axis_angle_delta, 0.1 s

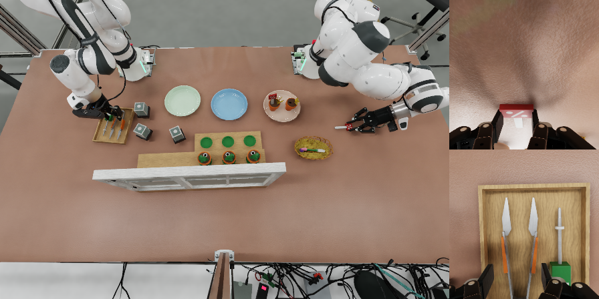R 340 -561 66, 8 -1 -100, -9 -100 0, 62. L 372 668 16, 4 -71 -70, 100 6 0, 39. Camera 823 26 935, -33 -2 -94, 0 100 -2

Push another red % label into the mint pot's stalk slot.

right position: 0.0 0.0 0.0
left position: -0.1 0.1 -0.1; rotation: -0.23 0.89 0.40 0.4; gripper: 3.0
